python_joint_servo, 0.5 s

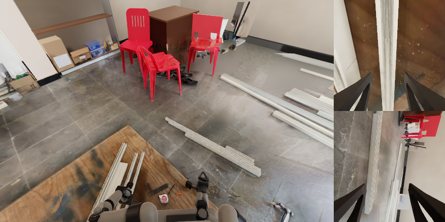R joints 21 52 -49 -145 -89 70 -15, 369 -153 254, 93 -21 -31, 30 -8 95, 64. L joints -23 64 -56 -85 65 43 2, 277 396 37, 1 1 -100, -18 -98 -1, 48. Camera -48 72 1340, 70 1 -71, -1 -100 -3
right.servo_j([0.373, 0.909, -0.863, -2.532, -1.560, 1.224, -0.268])
right.gripper.move(0.064)
left.servo_j([-0.407, 1.125, -0.984, -1.475, 1.134, 0.757, 0.039])
left.gripper.move(0.048)

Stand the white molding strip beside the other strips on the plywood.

right.gripper.move(0.065)
left.servo_j([-0.502, 1.254, -1.024, -1.643, 1.252, 0.826, 0.090])
left.gripper.move(0.050)
